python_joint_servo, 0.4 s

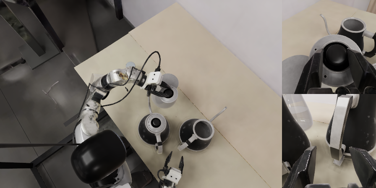R joints 16 -22 -16 -36 26 19 34, 252 -144 106, 84 53 -15, 53 -85 -2, 45. L joints -65 57 -6 -7 -56 68 -32, 357 79 261, 56 -74 -38, -80 -60 -3, 29. Camera 102 -88 996, 21 29 -94, 81 -59 0
right.servo_j([0.275, -0.391, -0.272, -0.630, 0.461, 0.324, 0.592])
right.gripper.move(0.045)
left.servo_j([-1.136, 0.994, -0.098, -0.114, -0.981, 1.188, -0.566])
left.gripper.move(0.029)

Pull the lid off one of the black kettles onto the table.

right.servo_j([0.295, -0.478, -0.340, -0.544, 0.533, 0.248, 0.800])
right.gripper.move(0.046)
left.servo_j([-0.892, 1.187, 0.062, -0.084, -0.977, 1.037, -0.795])
left.gripper.move(0.000)
